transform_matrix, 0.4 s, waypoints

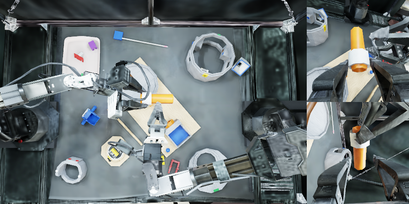R 46 -19 244, 96 -1 -29, 29 0 96, 43. L 79 22 234, -15 -87 -47, -95 0 30, 37. Camera 7 6 846, 10 -2 -99, 0 -100 2
right matrix: 0.011 0.294 0.956 0.046 1.000 0.001 -0.012 -0.019 -0.004 0.956 -0.294 0.244; gripper: 0.043
left matrix: 0.262 -0.954 -0.148 0.079 -0.496 -0.002 -0.868 0.022 0.828 0.301 -0.474 0.234; gripper: 0.037

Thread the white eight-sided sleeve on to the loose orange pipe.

right matrix: -0.005 0.303 0.953 0.034 1.000 0.004 0.004 -0.017 -0.003 0.953 -0.303 0.246; gripper: 0.044
left matrix: 0.263 -0.953 -0.148 0.079 -0.496 -0.002 -0.868 0.023 0.827 0.302 -0.474 0.234; gripper: 0.000
